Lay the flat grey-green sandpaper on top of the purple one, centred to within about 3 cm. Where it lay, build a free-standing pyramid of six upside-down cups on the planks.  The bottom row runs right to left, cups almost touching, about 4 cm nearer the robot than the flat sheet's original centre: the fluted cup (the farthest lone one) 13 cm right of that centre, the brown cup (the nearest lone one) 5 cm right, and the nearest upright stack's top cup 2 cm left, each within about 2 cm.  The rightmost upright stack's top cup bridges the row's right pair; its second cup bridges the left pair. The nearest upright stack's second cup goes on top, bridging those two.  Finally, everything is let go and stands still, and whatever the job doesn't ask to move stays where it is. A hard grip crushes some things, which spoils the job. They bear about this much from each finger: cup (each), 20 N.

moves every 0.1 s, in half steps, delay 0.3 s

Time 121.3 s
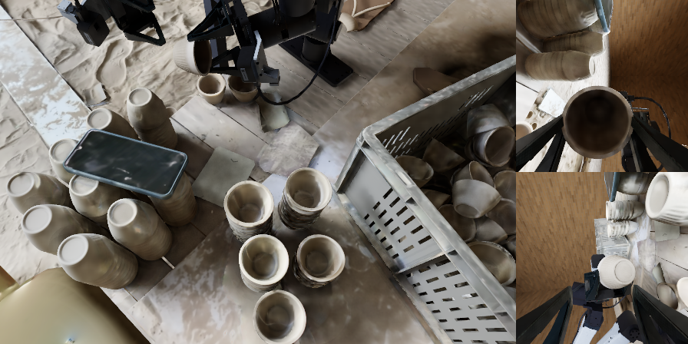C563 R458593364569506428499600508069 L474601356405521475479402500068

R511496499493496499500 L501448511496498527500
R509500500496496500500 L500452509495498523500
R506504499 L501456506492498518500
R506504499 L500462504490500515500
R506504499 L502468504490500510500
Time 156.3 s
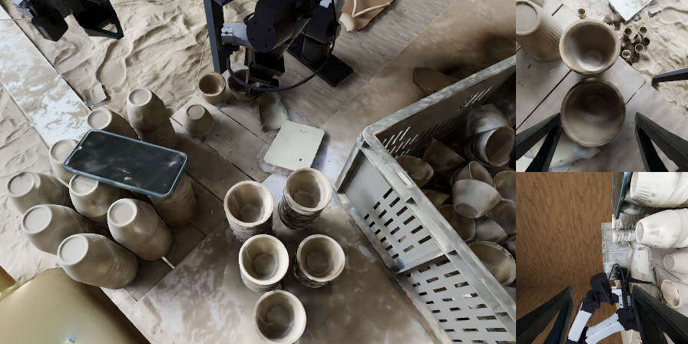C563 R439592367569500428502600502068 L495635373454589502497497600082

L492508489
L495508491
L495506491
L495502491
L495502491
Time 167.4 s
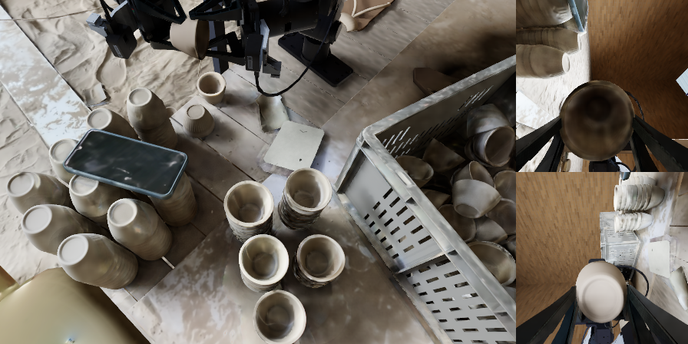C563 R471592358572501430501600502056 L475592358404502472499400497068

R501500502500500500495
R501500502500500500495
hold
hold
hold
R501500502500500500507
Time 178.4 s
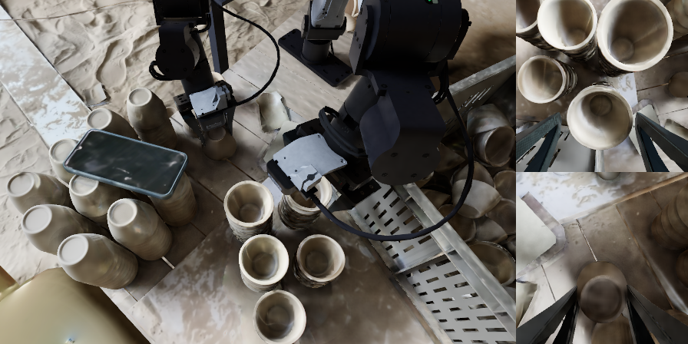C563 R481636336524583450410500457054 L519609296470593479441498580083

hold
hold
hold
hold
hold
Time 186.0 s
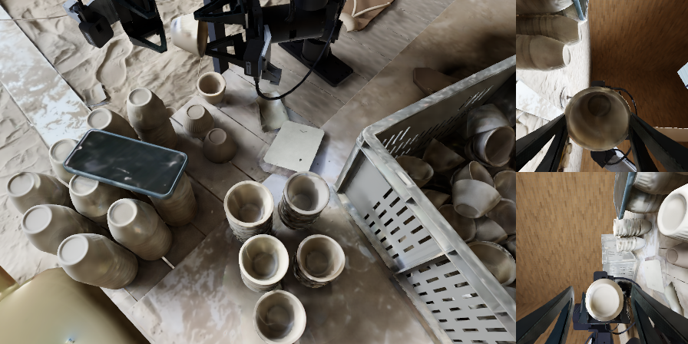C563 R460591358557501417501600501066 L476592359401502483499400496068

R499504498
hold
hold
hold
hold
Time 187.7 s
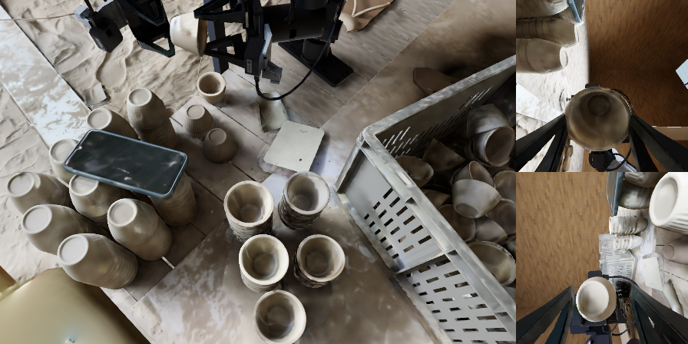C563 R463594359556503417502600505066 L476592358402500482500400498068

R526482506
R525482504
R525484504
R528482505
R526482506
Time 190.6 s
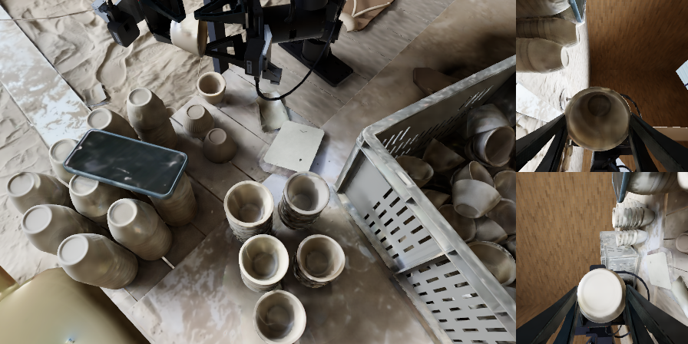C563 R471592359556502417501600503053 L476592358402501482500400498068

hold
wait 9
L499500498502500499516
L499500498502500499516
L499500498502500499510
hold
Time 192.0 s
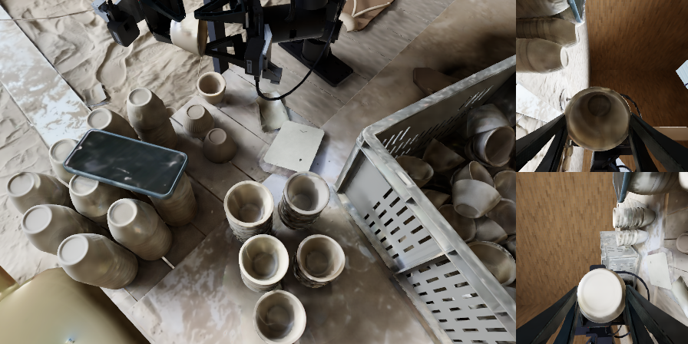C563 R471592359556502417501600502053 L476592358402501482500400498071

hold
hold
L508502498
L517500498
R497504499 L531500490498502496500
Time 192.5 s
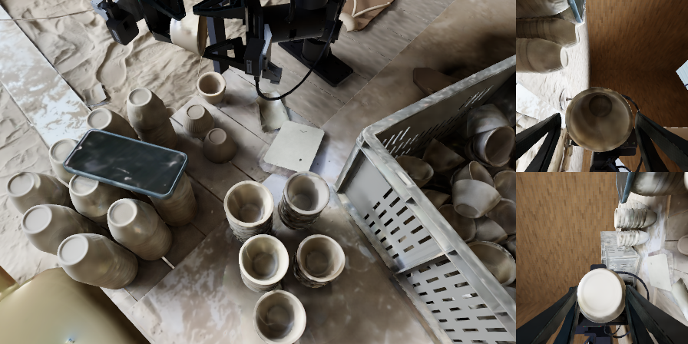C563 R471591359556501417499600501053 L476592358402501482500400497083

R494504501 L542500484496504493500
R492506498503498501500 L542502473490508482500
R489508497500496504500 L537508468487512475500
R496514489499492514500 L525516462483516464500
R497520479496490525500 L517530456483516457500
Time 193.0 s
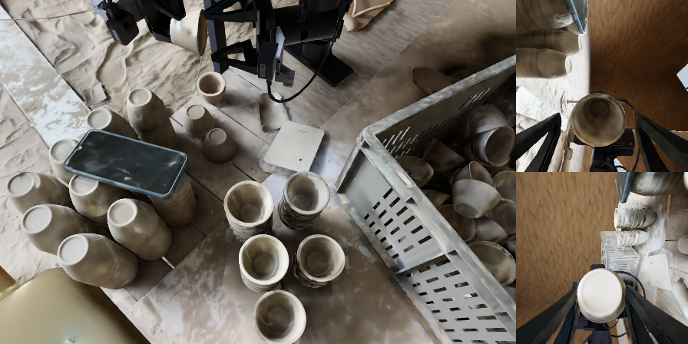C563 R471591359556501417500600501053 L482591354402502479498400498083

R505524468493486538500 L513538457483518452500
R513528461491482546500 L514544458484516450500
R523534458489478551500 L518544458482514446500
R525542459490476553500 L520546457481512444500
R535548463490474553500 L522544456481512444500
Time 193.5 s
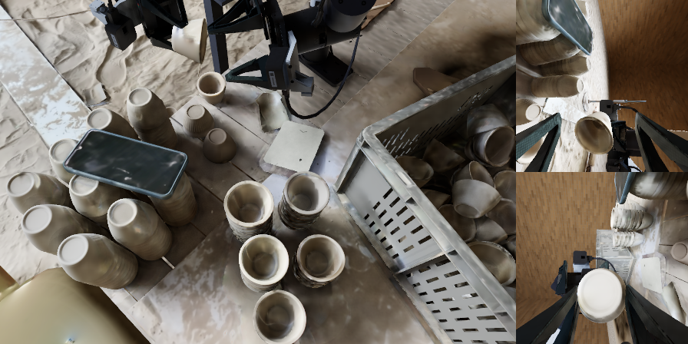C563 R471593356559506419489599499053 L486588340404522483476404512083

R537550464491474555500 L523542454481512444500
R535550465491474555500 L523538451481512444500
R533548464491474555500 L521536447481510444500
R529550466491476555500 L520536448483512443500
R527552465491476555500 L520536446483510443500
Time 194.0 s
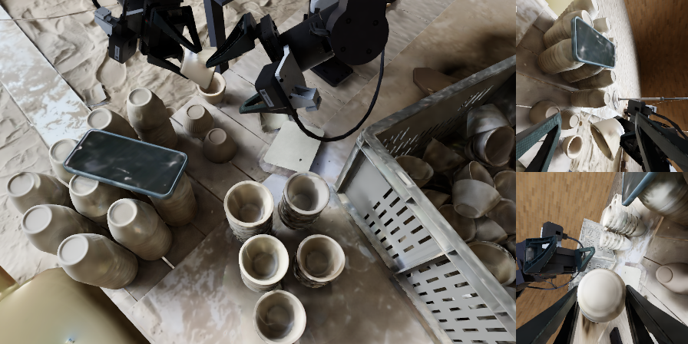C563 R475598347564519426459590488053 L489590326414548481449419527083

R527554467494476556500 L523536442484510445500
R527554467494476556500 L524536444484510445500
R526554468494476556500 L525534441485510442500
R525554470494478556500 L525532441485510442500
R524556469494478556500 L526532438485510442500
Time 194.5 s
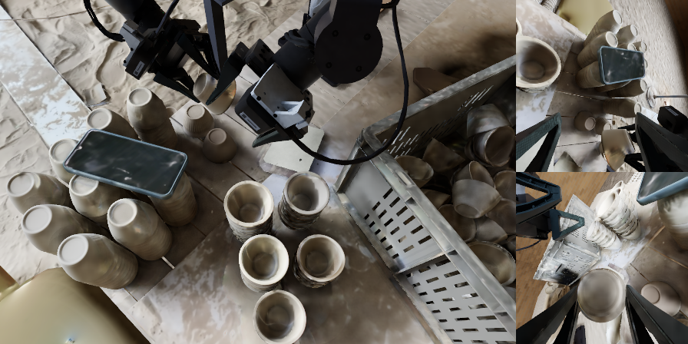C563 R481604339565535433435571474053 L492592312432570476428444541083

R525556470494478556500 L528532439485508442500
R524554469496476555500 L527534444486508446500
R522554470496476555500 L525532450488508449500
R520554471496478555500 L523530463491506459500
R520556473496478555500 L520528473495504466500
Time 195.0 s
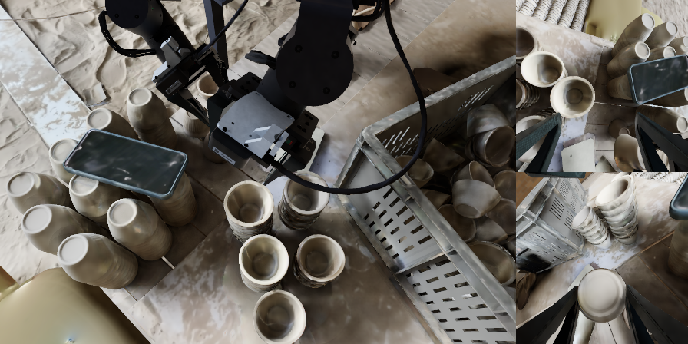C563 R486610330559551437419544460053 L494593297456583467417476551083

R518562479498480551500 L515526490501504477500
R515564481498480547500 L510522497503504485500
R509570491501486536500 L505522502504502491500
R503568496504490525500 L503522505505502493500
R500560500505492518500 L500522504506502494500
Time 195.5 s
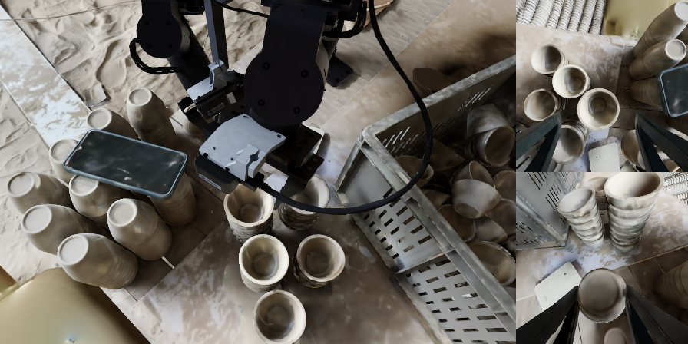C563 R492616322548564440416513447053 L497594290472588461416497554083

R500544500504494511500 L498522505506502494500
R501536502504496507500 L498520505507502496500
R504530503 L498518505505502497500
R505532502 L500512504
R506538503 L501506502
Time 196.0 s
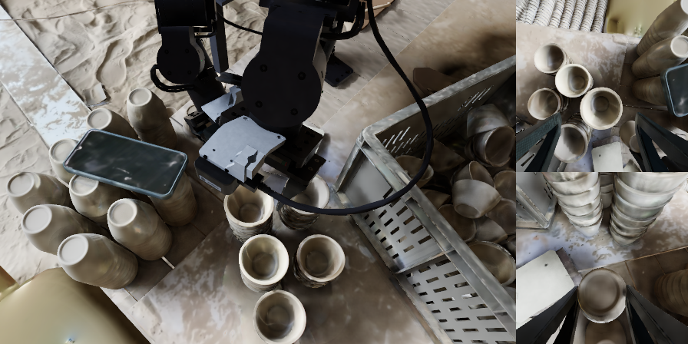C563 R492625321541570442418501443053 L498595290474588461416499555083

R508538502 L501504502
R508540502504496498500 L501504502
R508536502 L501504502
R508534502 L501504502
R508528502504496498500
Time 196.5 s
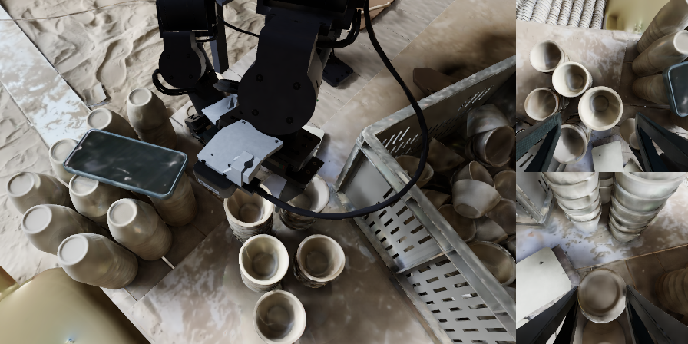C563 R491627321540571442418500443053 L497596290475589462417499555083

R508522502
R508522502
R508524502504496498500
R507524505504496498500
R507522505504496500500
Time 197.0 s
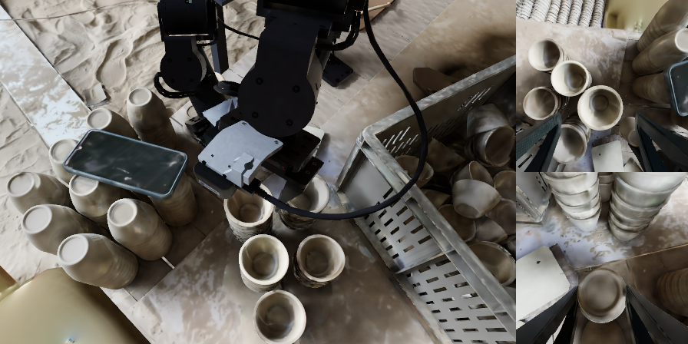C563 R491629321540570441418500443053 L498597290475589463417499555083

R507518505504496498500
R506510503
R505500502
R503496501
R503494501
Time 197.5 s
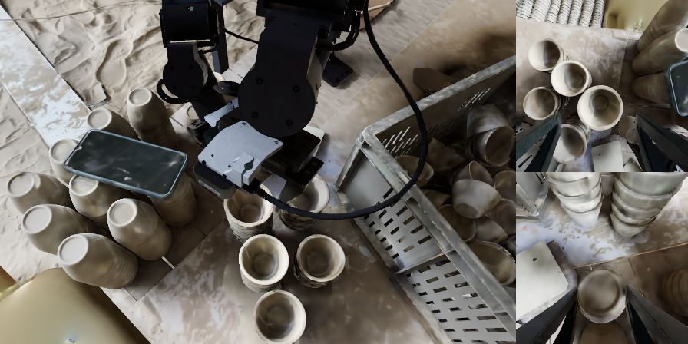C563 R492632321541571443418500443053 L498597290475589463417499555083

R500496500
R500496500
R500496500
R500496500
R500496500
R500496500
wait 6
R497496499
R497500499 L498506501
R500502500 L498512501
R500510500 L497522499
R498516501 L495524496
R499520498 L494522494495500503500
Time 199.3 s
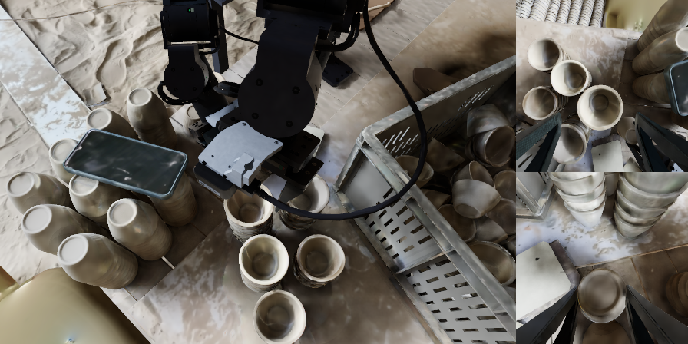C563 R493632321542571444419501442053 L498598291475590464417499555083

R498516496 L493514492492500502500
R499512494 L493502488489500504500
R500514496 L493490488489500504500
R498514496 L493486490489500504500
R498514496 L493486490489500504500
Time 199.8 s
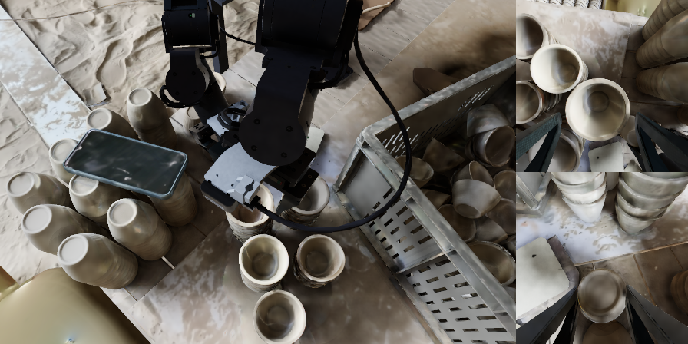C563 R493635322542571444419502442053 L498607292476592468417498555083

R498514496 L493492492490500503500
R498514496 L494486494490500503500
R499514498 L493482492489500504500
R499514498 L494482494490500503500
R499514498 L494480497490500503500
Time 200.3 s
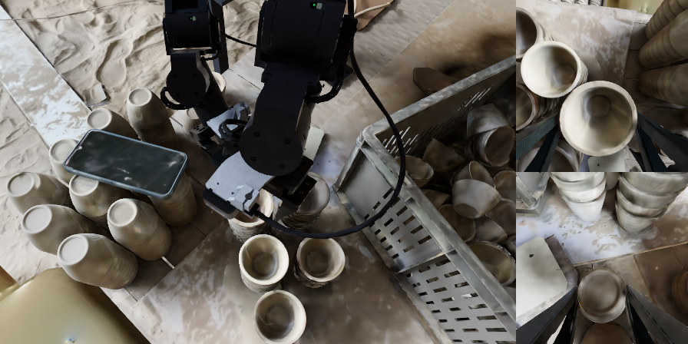C563 R493636322542571443419501442053 L498611291476591467417498555083

R499512498 L494474497490500503500
R499512498 L494474497490500503500
R500512500 L494472497490500503500
R498512501 L494472497490500503500
R498512501 L495472498490500503500
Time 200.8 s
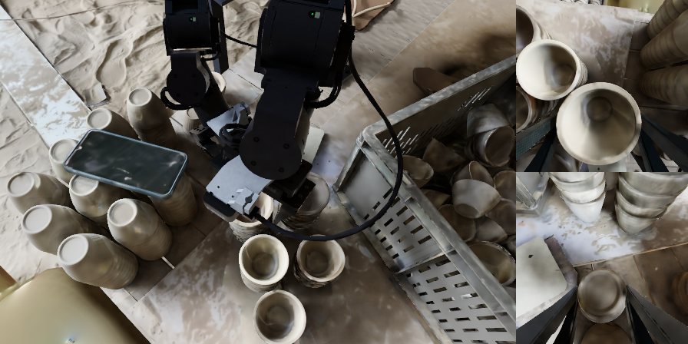C563 R493636321542571443419501442053 L498612291476591467417498555083

R498508501 L496474497492500502500
L499480498
L499492498
L501498497
hold
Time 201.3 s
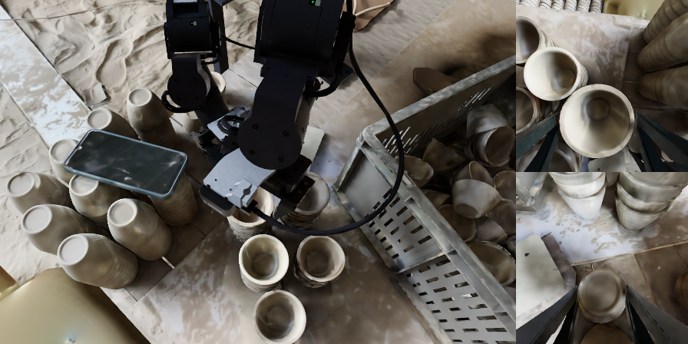C563 R493638321542571443419501442053 L497609291475590464417499556083

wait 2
R500500500 L501498497
R500502500 L501496497
hold
L501496497
R500502500500500500514 L499496498500500500495
R499500498500500500513 L501496497500500500495
R500500500500500500508 L500498500500500500494
R498502501 L500500500502500499494
L501504502503500501494
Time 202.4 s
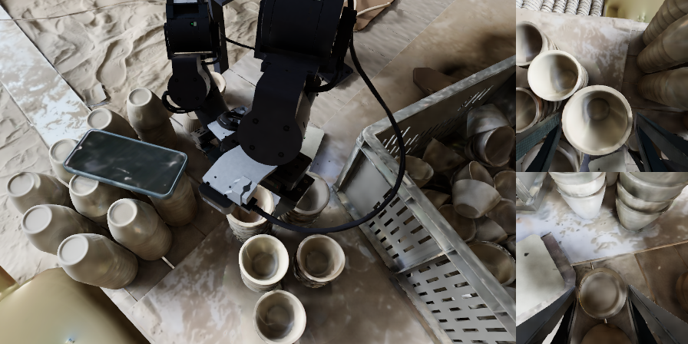C563 R493638321542571443419501442061 L497608290474589463417499556080

L501504502502500499494
L501506502502500499494
L501506502502500499495
L501506502
L501506502
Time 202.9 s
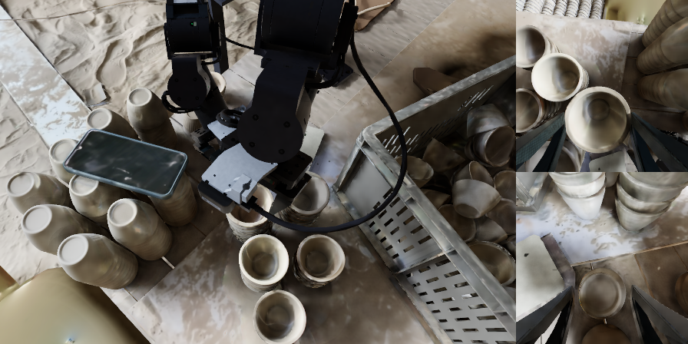C563 R493637321542571443419501442065 L497607290474589463417499556070

L500506500
L500506500502500499495
L501506502502500499507
L500506500
L500506500
L500506500
R499494503 L500506500
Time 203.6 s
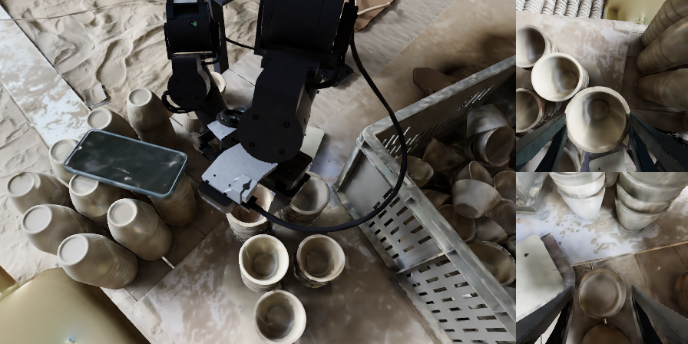C563 R493637321542571443419501442065 L497607290474589463417499556068

R497488506 L500506500
R495470512 L500506500
R492452518 L500506500
R488430529502502492500 L500496500
R485404535500504484500 L501488502
R481388540501510472500 L501468502
R476384540502516462500 L501446502
R476396545505518454500 L497426506499498507500
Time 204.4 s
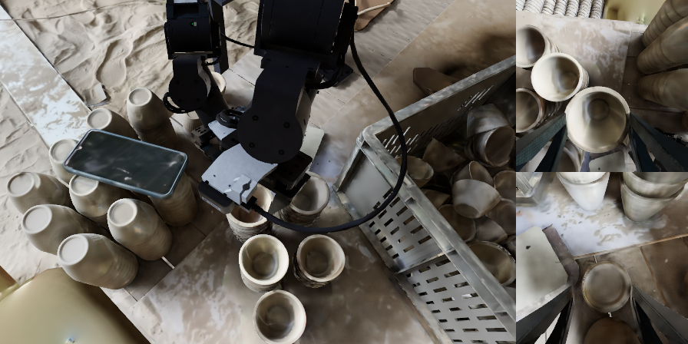C563 R493639325543573447419505442065 L497607290474589463417499556068

R482406546504520448500 L496418514500498512500
R486412546504520445500 L490434535507496521500
R489406542502520444500 L485450552512494530500
R489396538500520445500 L479466571516492542500
R489392538497520445500 L474464582516490550500
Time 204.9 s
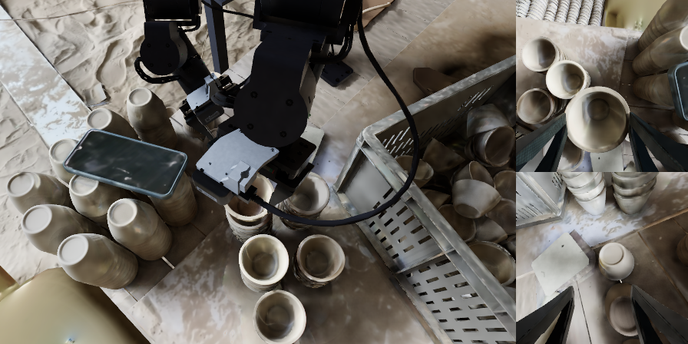C563 R488629335553567448417528452065 L496599290474589464417498555068

R486394537497520445500 L474458587513488557500
R483396536499518444500 L471456580513486561500
R477400533500518445500 L466460575511486562500
R472400529500518445500 L462458568510486565500
R464402526500518445500 L461456567508486564500
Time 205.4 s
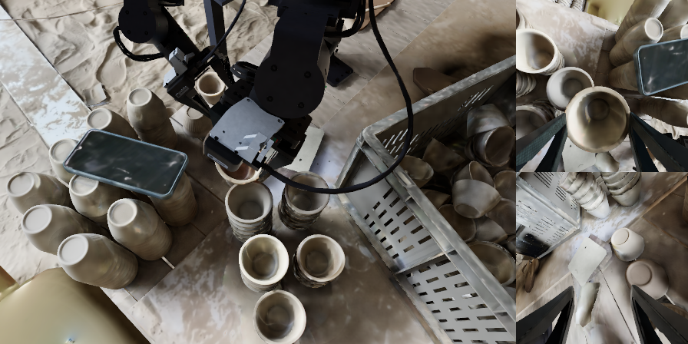C563 R485621346564553445425558469065 L494598305458587475417473548068

R460402522500518445500 L461450567508488564500
R455402522499518448500 L463450566506488565500
R452402521499518448500 L463450566509488566500
R453402523499518448500 L464452567509488566500
R453400523499518448500 L465448565509488566500
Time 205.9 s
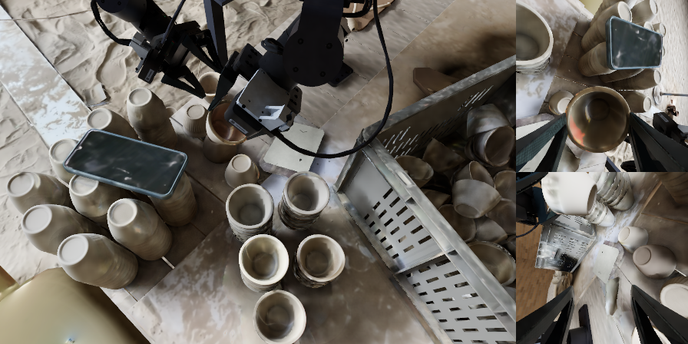C563 R478613352570536438445582485065 L489599321435574481425443533068

R452402524500518450500 L465448565507488567500
R452400524498516451500 L465446565507490567500
R453404523497516454500 L465446565507492567500
R455408522497516456500 L465442565506492565500
R465416519495512466500 L466442564505494563500
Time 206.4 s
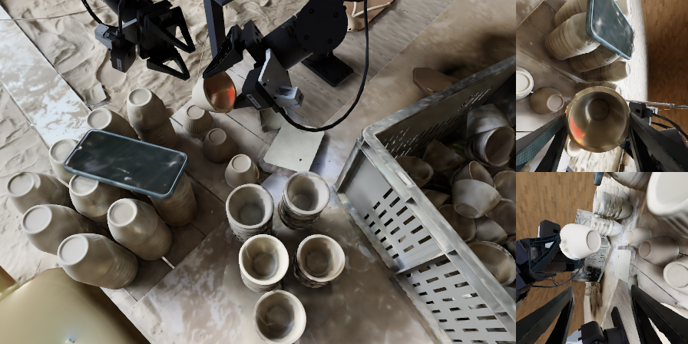C563 R469606357569519430474596500065 L485599336417552480445418515068

R475422516491510475500 L472440556502494558500
R482428512489506483500 L476438545500496550500
R490440510489504492500 L481440536496496543500
R491448509487504498500 L486444528493496538500
R493454508488504502500 L492452523492494532500
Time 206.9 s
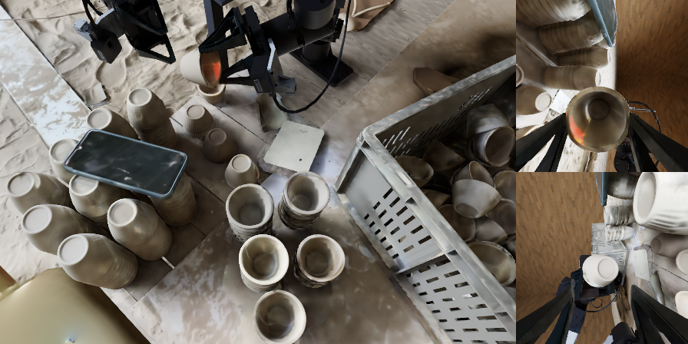C563 R462599360566506425499600507065 L480600349407527476472404500068

R495456507488504502500 L496456518492494527500
R494458506487504505500 L497458515490494524500
R494458506487504505500 L498460517489496522500
R494464506489504504500 L499466519491496521500
R494478501493504504500 L499468519491496521500
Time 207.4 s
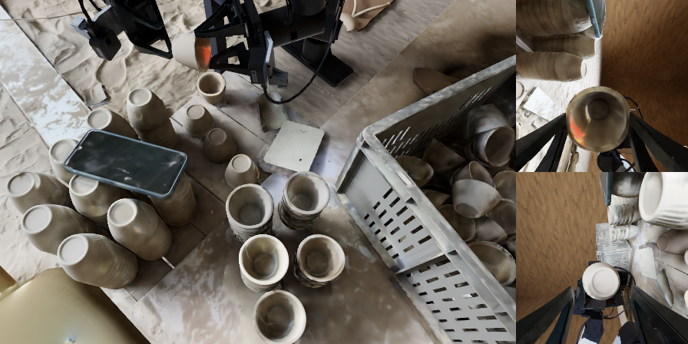C563 R461597360565504425503600508065 L477597355404513475488401494068

R496494500 L500468513489496517500
R497504499 L502468508487496514500
R497506499 L504466503486498512500
R499506498 L505470504485498510500
R499506498 L503472505487500509500
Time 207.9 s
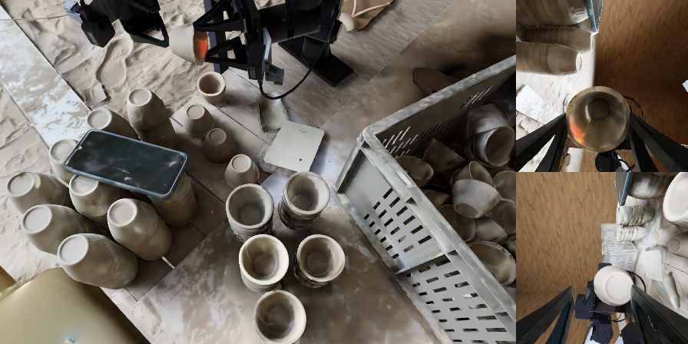C563 R461591361565501424501600502065 L476596358404508474494401491068

R499504498 L503474505486500508500
R499504498 L503478505488500507500
L502484504489500506500
L501492502495500503500
hold
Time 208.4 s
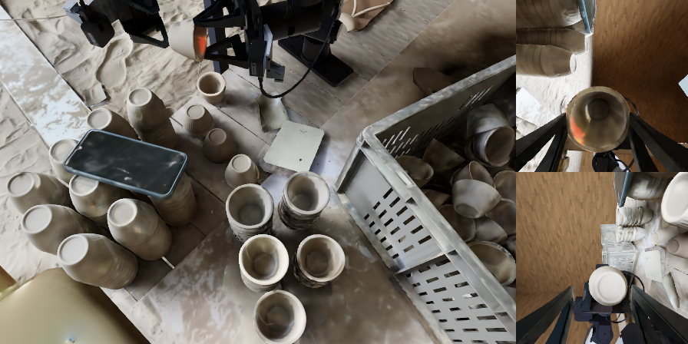C563 R461591361564501424501600502065 L476594358404504473497400494068

hold
hold
hold
R508498498
R514500497
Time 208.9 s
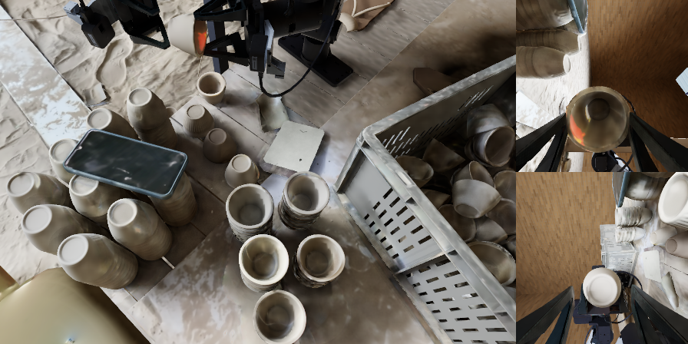C563 R461592361564501423501600503065 L476592358404501472499400498068

R528498494
R535500493
R537498493
R537498496
R530496497
R529496498
R528496496
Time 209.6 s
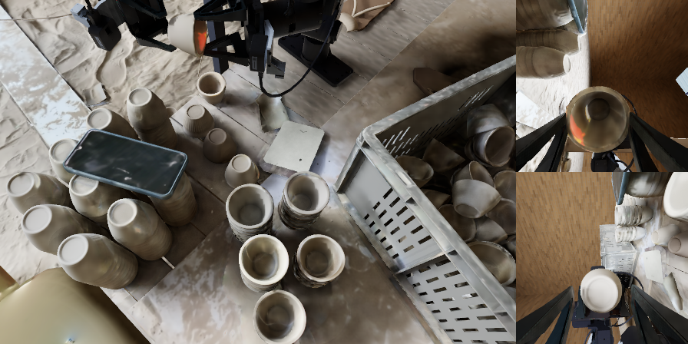C563 R464592360564502423501600503065 L476592358404501472499400498068

R524496498
R524498498
R524498498
R522496499
R519496501
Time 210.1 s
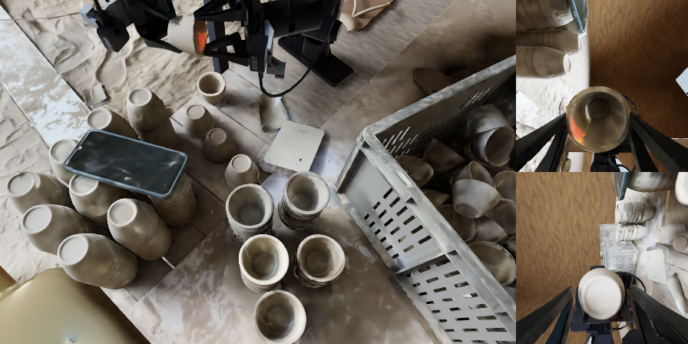C563 R467592359563502423501600503065 L476592358404501472499400498068

R514496501
R513496502497498499495
R513496502497496499495
R514496504497496499495
R511496503
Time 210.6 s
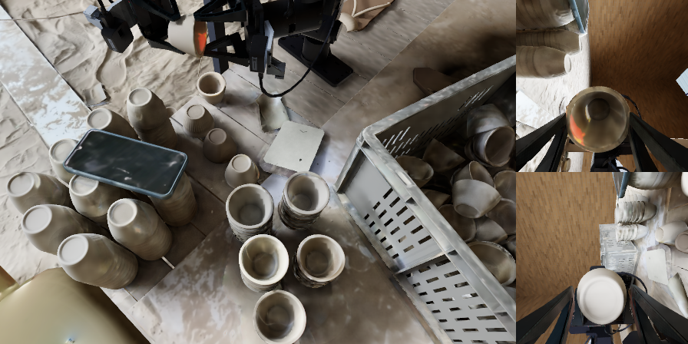C563 R469592358563502422501600503065 L476593358404502472499400497068

R508496502
R503496501
R503496501
hold
R500500500502500499495
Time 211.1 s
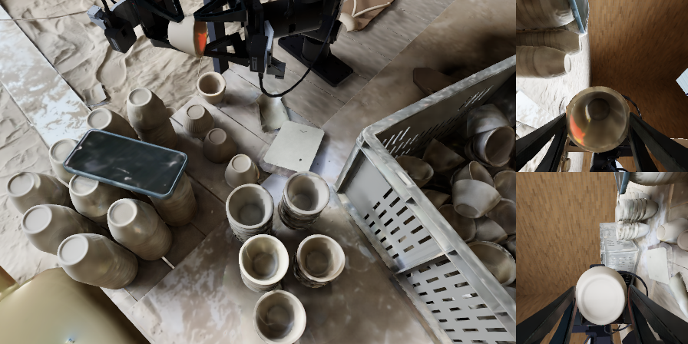C563 R470592359564501423501600502059 L476593358404502472499400497068

R500502500502500499495
hold
hold
hold
hold
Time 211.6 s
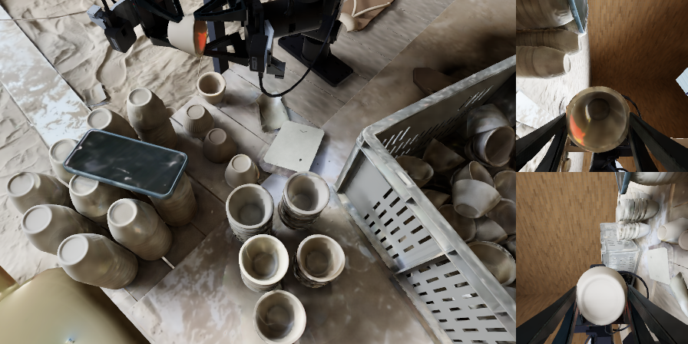C563 R470592359564501423501600502055 L476592358404501473499400498068

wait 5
R500498500500500500495
R500498500500500500495
R500498500500500500494
R500498500500500500507
hold
hold
hold
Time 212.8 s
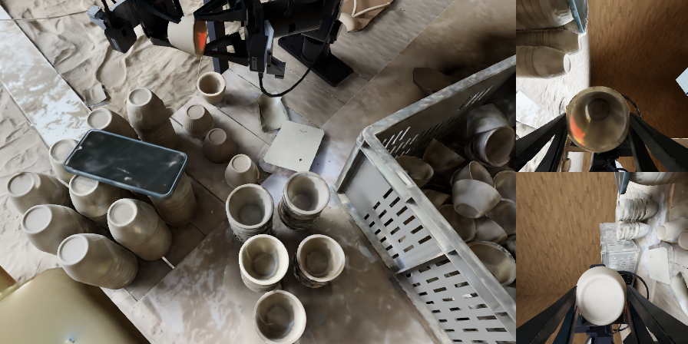C563 R470592359564501423501600503054 L476592358404501473499400498068

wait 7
L500498500500500500516
L500498500500500500516
L500500500500500500510
hold
hold
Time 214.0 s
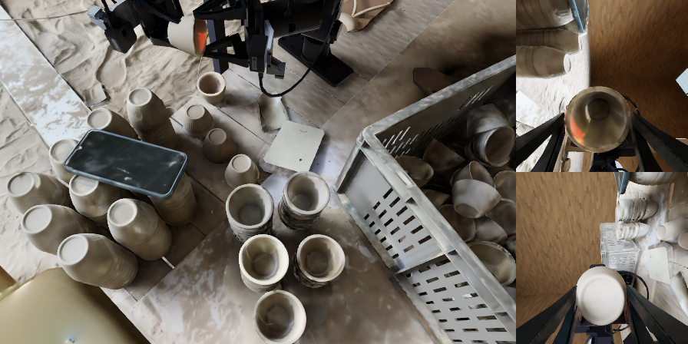C563 R470592359564501423502600503054 L476592358404502473499400497078

hold
R497500499 L509500500
R494500501 L519500497
R490502499498500505500 L531502490498502496500
R486502499500498509500 L540504485496504493500
R486506496500498521500 L540506478493510483500
R487510493500496530500 L534506475488518474500
R490516490500496541500 L521514463485522465500
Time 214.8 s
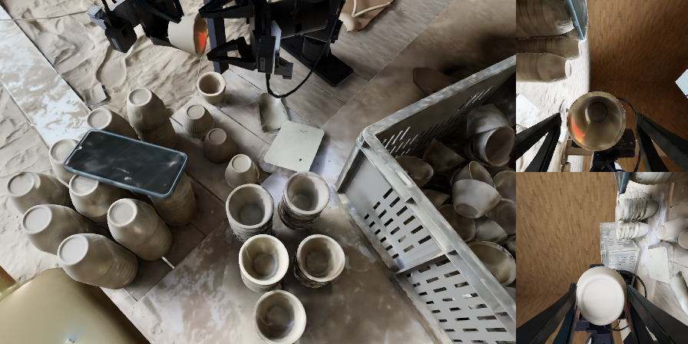C563 R470592359564502423501600503054 L480592355405502469499400498083

R495526487502496549500 L513524461484526458500
R498536488506496556500 L508534461483526452500
R500544488507496560500 L510538460482524451500
R505548488508496561500 L512538464482522451500
R507552492510496561500 L515542460481520449500
